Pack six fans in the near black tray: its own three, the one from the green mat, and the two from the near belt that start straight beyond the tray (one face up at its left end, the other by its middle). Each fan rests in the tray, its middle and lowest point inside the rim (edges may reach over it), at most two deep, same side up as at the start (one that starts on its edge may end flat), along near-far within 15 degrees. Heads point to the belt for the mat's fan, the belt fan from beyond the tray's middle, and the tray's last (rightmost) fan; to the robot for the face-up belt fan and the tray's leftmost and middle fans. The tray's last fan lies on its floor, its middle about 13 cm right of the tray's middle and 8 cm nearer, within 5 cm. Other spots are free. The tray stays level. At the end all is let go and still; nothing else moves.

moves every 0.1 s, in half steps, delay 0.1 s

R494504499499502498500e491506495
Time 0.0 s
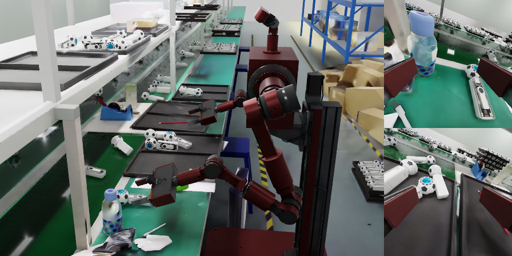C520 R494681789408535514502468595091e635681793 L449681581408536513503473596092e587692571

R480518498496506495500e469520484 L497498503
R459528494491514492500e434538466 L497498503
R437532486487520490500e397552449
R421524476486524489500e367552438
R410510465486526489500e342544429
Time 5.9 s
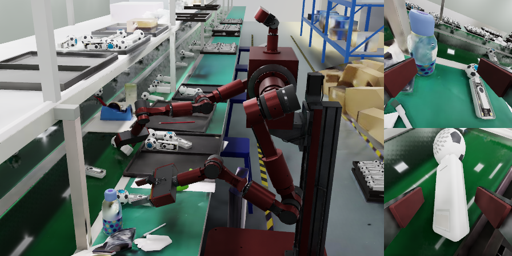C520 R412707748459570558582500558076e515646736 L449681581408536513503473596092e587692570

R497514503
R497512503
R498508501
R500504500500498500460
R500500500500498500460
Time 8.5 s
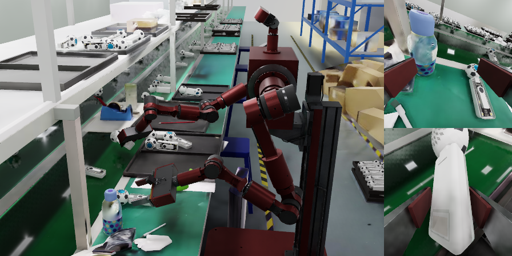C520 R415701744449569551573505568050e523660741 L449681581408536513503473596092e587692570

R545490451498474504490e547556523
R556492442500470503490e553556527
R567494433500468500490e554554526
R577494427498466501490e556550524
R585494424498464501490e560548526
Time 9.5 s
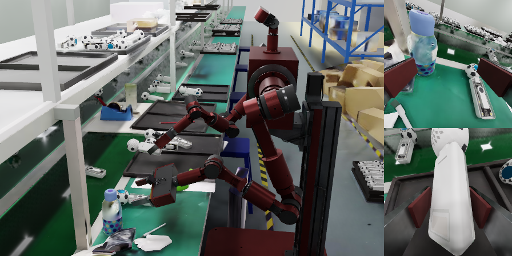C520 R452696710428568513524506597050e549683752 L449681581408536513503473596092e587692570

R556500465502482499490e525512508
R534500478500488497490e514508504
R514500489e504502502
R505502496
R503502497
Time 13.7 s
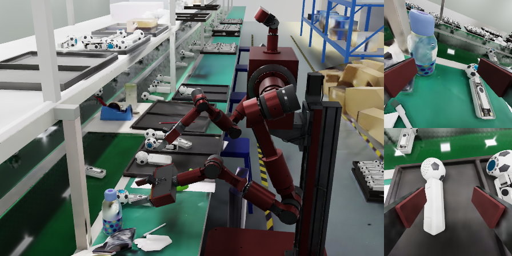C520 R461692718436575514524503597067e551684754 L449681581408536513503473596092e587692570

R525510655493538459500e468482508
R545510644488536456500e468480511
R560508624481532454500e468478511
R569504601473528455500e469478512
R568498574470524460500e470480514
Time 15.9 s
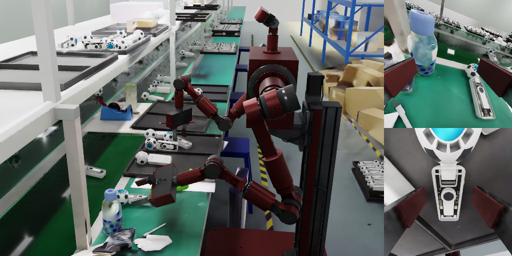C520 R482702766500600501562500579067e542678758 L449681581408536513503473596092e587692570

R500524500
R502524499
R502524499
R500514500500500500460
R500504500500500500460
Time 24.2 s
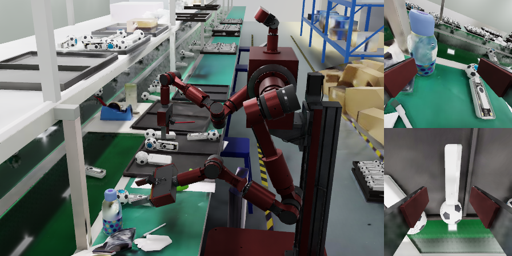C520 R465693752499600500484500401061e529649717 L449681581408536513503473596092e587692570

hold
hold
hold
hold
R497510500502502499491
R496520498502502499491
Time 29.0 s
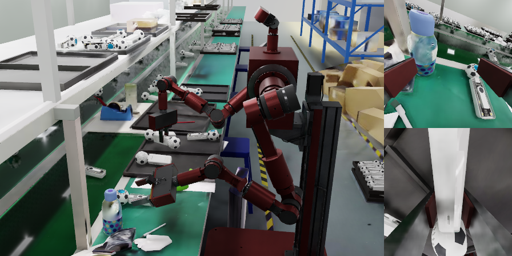C520 R461700751500600500563500578027e529660732 L449681581408536513503473596092e587692570

R485510507500462500490
R483510508500464500490
R483510508500464500490
R485510507500464500490
R486516509500466500490
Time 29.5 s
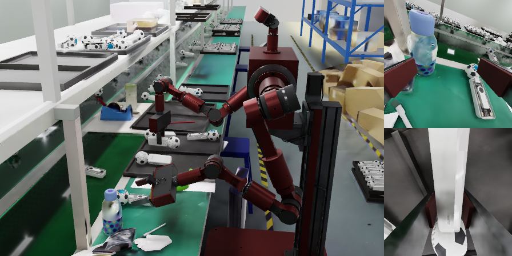C520 R458702752500600500535500594027e527661737 L449681581408536513503473596092e587692570

R486520509500468500490
R489518506500478500490
R493514503500486500490
R497508503500494500517
R500502500500498500517
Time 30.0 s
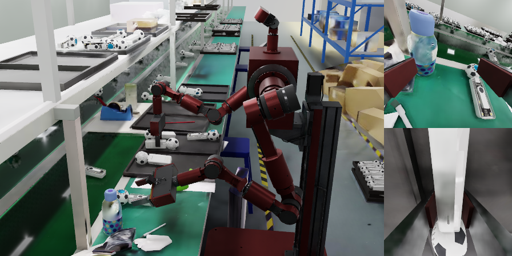C520 R455706753500600500514500599030e527662741 L449681581408536513503473596092e587692570

R502500499500500500510
R500500500
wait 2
R500488500
R500478500
R500472500
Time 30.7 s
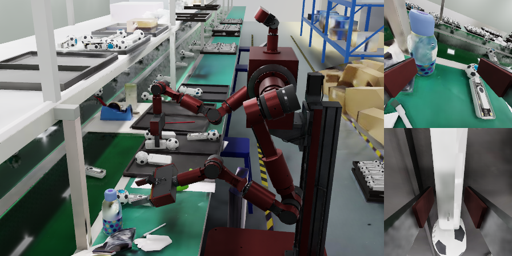C520 R455705753500600500514500599044e526661741 L449681581408536513503473596092e587692570

R500472500
R499472498
R498472501
R498472501
R500472500
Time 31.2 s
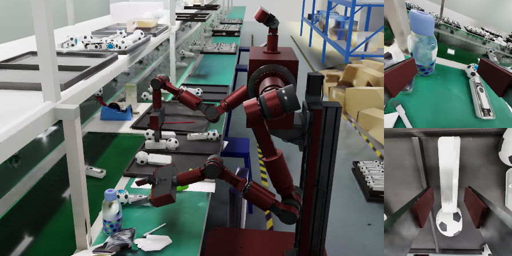C520 R455697753500600500514500599044e524659741 L449681581408536513503473596092e587692570

R500482500
R499494498
hold
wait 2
R498500510501496502500e499504511
R493498536500486503500e494510541
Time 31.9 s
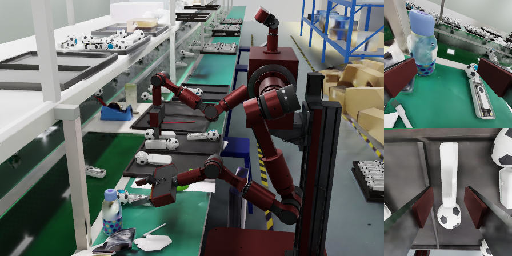C520 R455695753499600500513500599044e523658743 L449681581408536513503473596092e587692570

R493496568500474503500e490516577
R495496592503464503500e493520609
R503498606501458502500e500520627
R515498611502456499500e505514630
R522498603503460497500e513510621
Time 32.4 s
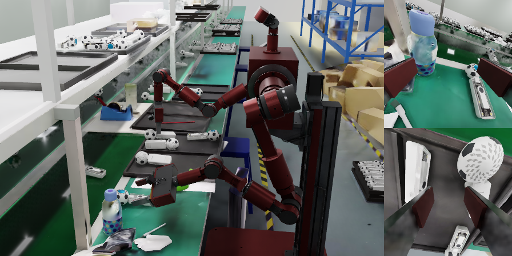C520 R454694773497600500482500598044e522662764 L449681581408536513503473596092e587692570

R524500584502468496500e514504597
R517500553500480497500e511502561
R508500522500494500500e505500525
R503500503
hold
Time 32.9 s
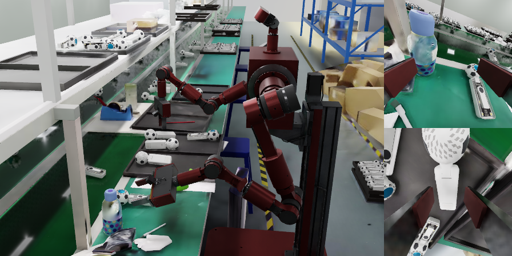C520 R458694788499600501463499593044e524663782 L449681581408536513503473596092e587692570

hold
hold
R502510499500500500524
R500520497500500500524
R502524496500500500506
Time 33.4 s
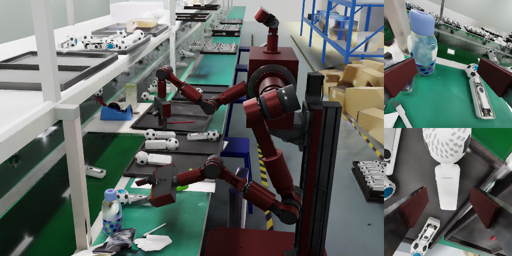C520 R458695787499600501463499593065e524663782 L449681581408536513503473596092e587692570

R502524496
R500524497
R502524499
R502524499
R500524500
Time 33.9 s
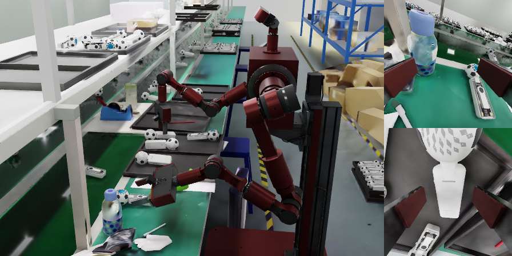C520 R459701787499600501463499593068e527666781 L449681581408536513503473596092e587692570

R500524500
R500524500
R500524500
R500520500
R502514499
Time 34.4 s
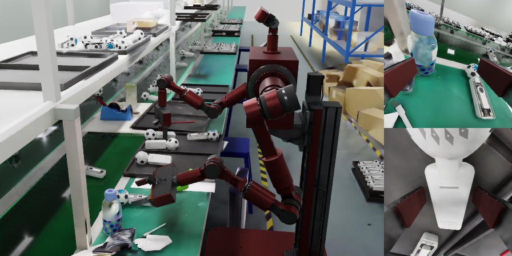C520 R459707787499600501462499593068e529668781 L449681581408536513503473596092e587692570

R500506500499500498460
R500502500499500498460
R500500500500500500460
R500500500500500500460
R499500498500500500460
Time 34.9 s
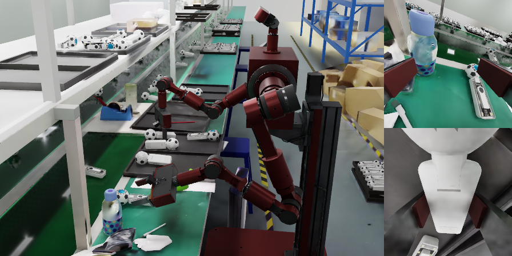C520 R459709787500600500463500593044e529668781 L449681581408536513503473596092e587692570

R499500498500500500460
R500488500
R500476500
R500472500
R500472500
R500472500
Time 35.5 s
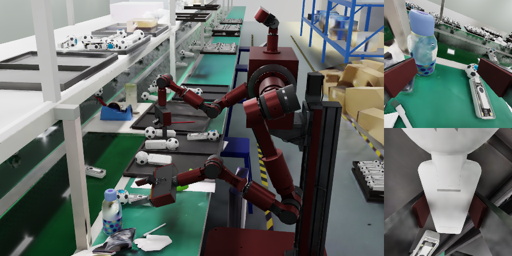C520 R459705786500600500463500593044e528667781 L449681581408536513503473596092e587692570

R497472500
R497484500
R500496500
hold
hold
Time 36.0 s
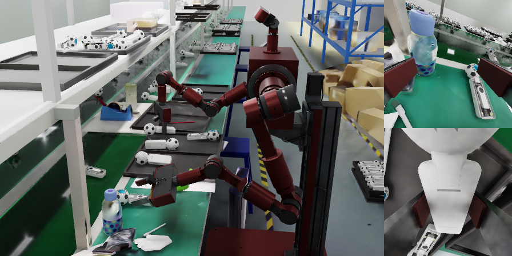C520 R459700786500600500463500593044e527666779 L449681581408536513503473596092e587692570

hold
R502498496e502504493
R512498483504502502490e510514474
R528498467507506505490e521526450
R546498455505510506490e532534428
R562498450504514505490e541536410
R582498449501522502490e549534398
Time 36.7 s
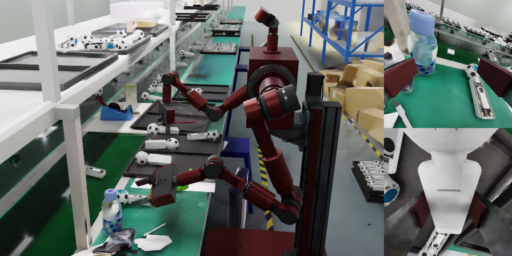C520 R465699779496600504468495595044e531671769 L449681581408536513503473596092e587692570

R602498451500528500490e557532392
R616500455497534497490e564526392
R625502460495538494490e565516396
R626504465494538492490e562510406
R614504466492534491490e555504422
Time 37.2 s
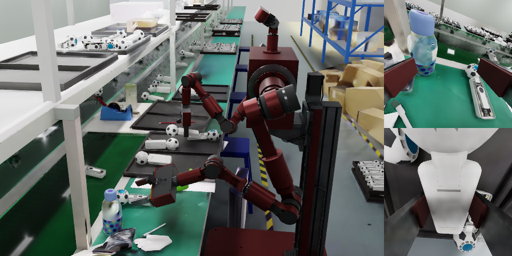C520 R494698769499600504497496600044e545677744 L449681581408536513503473596092e587692570

R592502474494526492490e542500440
R556502483496516495490e525498464
R522502492497506497490e510500487
R504500499
hold
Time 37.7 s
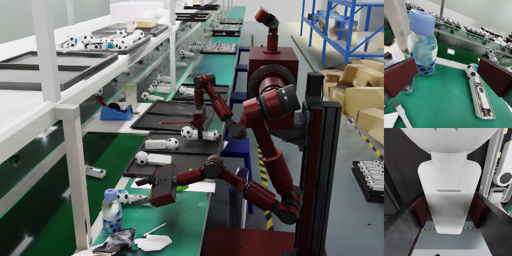C520 R510699765505600500513500599044e554678732 L449681581408536513503473596092e587692570

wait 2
R500512500
R500524500
R502528499
R502528499
R500526500
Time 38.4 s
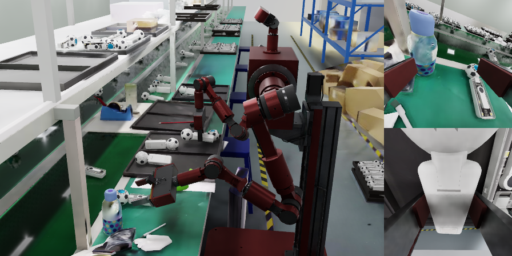C520 R510703765505600500513500599044e556678731 L449681581408536513503473596092e587692570

R500526500
R500524500
R500520500
R500510500500500500516
R502502499500500500516
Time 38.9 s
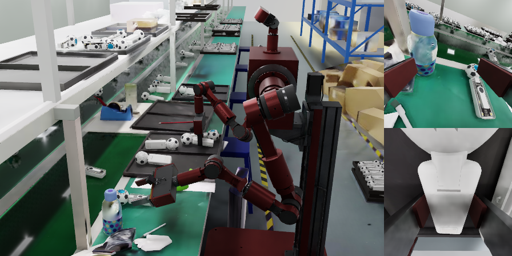C520 R510709765505600499513500599046e560679730 L449681581408536513503473596092e587692570

R499500498500502500511
hold
hold
hold
R500488500
R500476500
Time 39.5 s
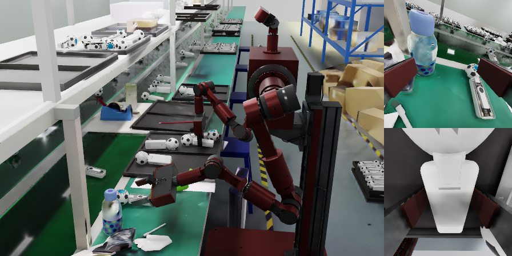C520 R510709765505600499514500599061e559679730 L449681581408536513503473596092e587692570

R500472500
R500472500
R500472500
R498472501
R498472501
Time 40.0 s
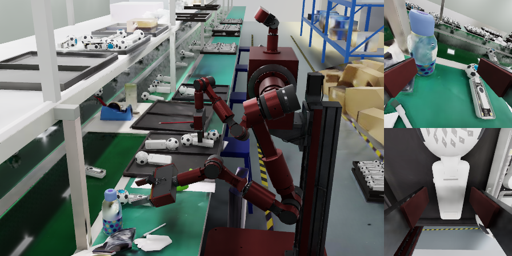C520 R510702764505600499514501599061e556678731 L449681581408536513503473596092e587692570

R500472500
R500472500501500502532
R498470501501500502532
R498470501500500500511
R500472500e476482489
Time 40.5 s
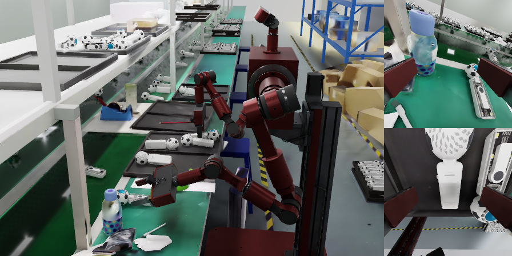C520 R510695765505600499513500599093e551676733 L449681581408536513503473596092e587692570

R500472500e476478483
R497472497
R499484498
R500494500
hold
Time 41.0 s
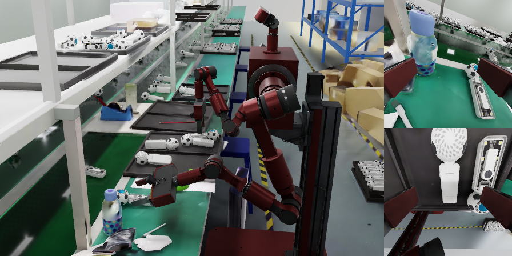C520 R510689765505600499513500599093e546673732 L449681581408536513503473596092e586693571

hold
hold
L496510508497500497500e493502508
L492536532491502486500e478504533
L490558564487504474500e456506564
L492562592482504468500e440502588
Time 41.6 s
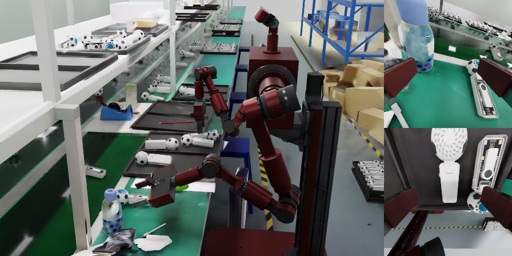C520 R510689765505600499514500599093e546673732 L448687586411543512502477597092e583693576

L496550606478506466500e430496601
L501530610476510468500e427488603
L504506600477510472500e432482597
L506490577481506480500e446480577
L505486547488504489500e468486546
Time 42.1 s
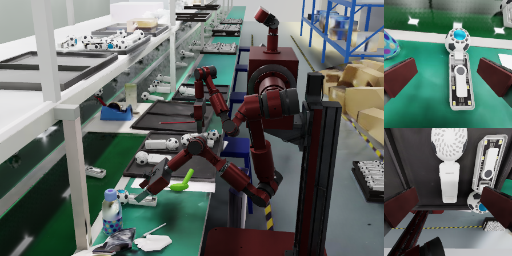C520 R510689765505600499514500599093e546673732 L448696611428569505504497600092e567691598

L502492519e488494517
L500498503
hold
hold
hold
L498510501500498500476
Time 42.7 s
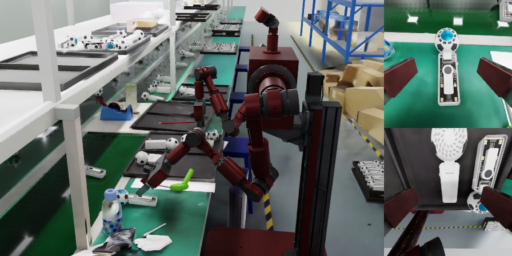C520 R510689765505600499514500599093e546673732 L449695616430571504506500600092e563690604

L496520501500496500475
L496524501500496500491
L496524501
L494524499
L494524499
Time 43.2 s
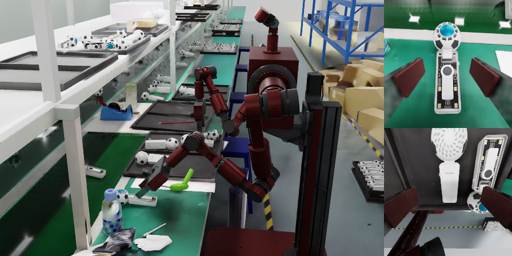C520 R510689765505600499514500599093e546673732 L447699616430571502504500600069e565690603

L496524501
L497524500
L496524498
L494524499
L494524499
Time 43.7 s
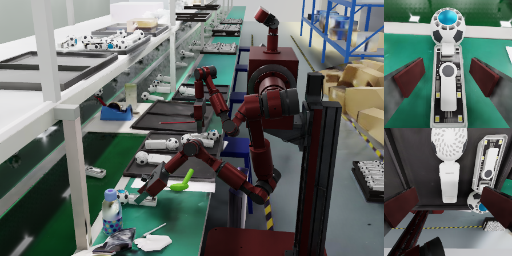C520 R510689765505600499514500599093e546673732 L446706616429571502503500600068e566691601

L496524501
L499514498500498500460
L502504499500498500460
L500500500500500500460
L500500500500500500460
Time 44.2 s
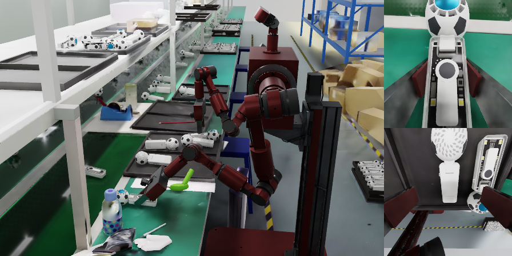C520 R510689765505600499514500599093e546673732 L445709616429571502503500600043e567691600

L500500500500500500460
L500500500500500500460
L500488500
L500476500
L500472500
L498472501
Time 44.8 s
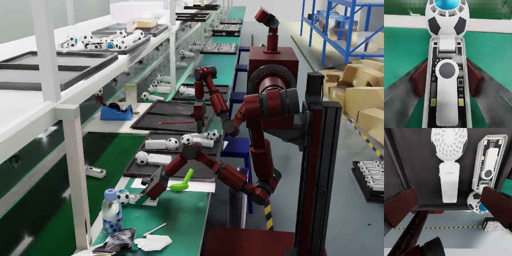C520 R510689765505600499514500599093e546673732 L446707615431572501503500600043e566690601

L498472501
L498470501
L498470501
L500470500
L500470500
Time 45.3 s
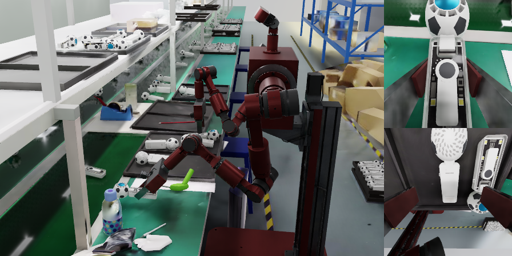C520 R510689765505600499514500599093e546673732 L446701616431572501503500600043e563690603

L498470501
L498470501
L500472500
L500470500
L498470501
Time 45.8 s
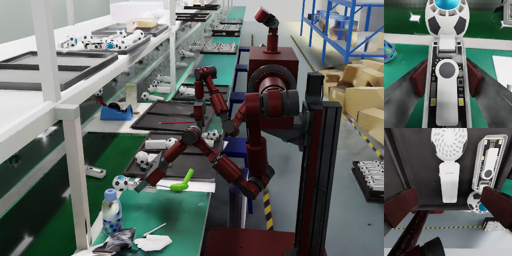C520 R510689765505600499514500599093e546673732 L446693616431572501503500600043e559688606

L498482501
L500494500
hold
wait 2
L496500514e497500500
L492504553503504500490e488498502
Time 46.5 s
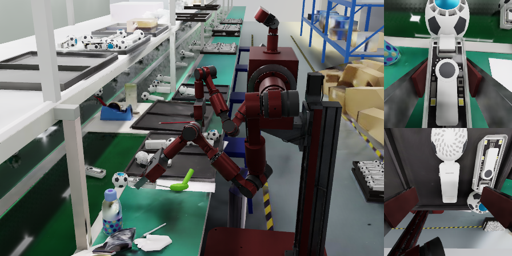C520 R510689765505600499514500599093e546673732 L446690616430572502502500600043e557688608

L489508604506508498490e478494508
L492512643506510495490e464490513
L500514668505510496490e457488514
L510518675502510499490e454486517
L522522667497508500490e454484517
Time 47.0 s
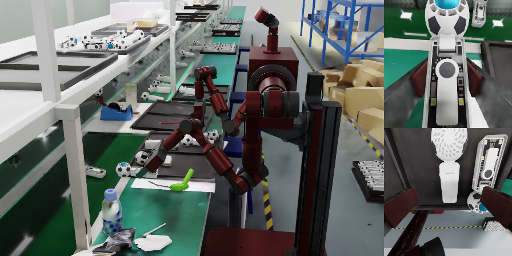C520 R510689765505600499514500599093e546673732 L445693649433573509509495600043e550686610

L528524649496506501490e455482518
L531524624494506505490e460482517
L530526594495504507490e469484512
L522522565495502507490e475488510
L512512537e483490508
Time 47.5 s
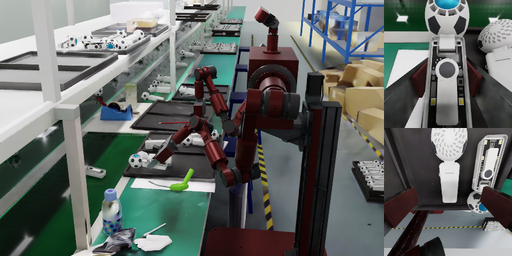C520 R510689765505600499514500599093e546673732 L452700682431572510513499599043e540682614

L503502513e494496505
hold
hold
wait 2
L500510500
L500522500
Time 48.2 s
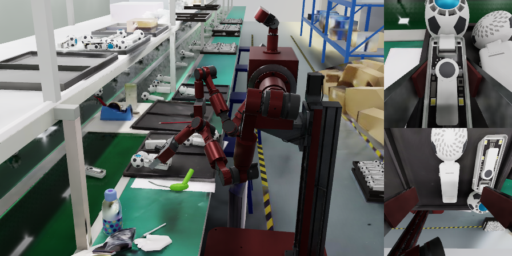C520 R510689765505600499514500599093e546673732 L453702686430571509513500599043e539681615

L502526499e534506511
L502526499e544504516
L503522500
L501518502
L500510500500500500516
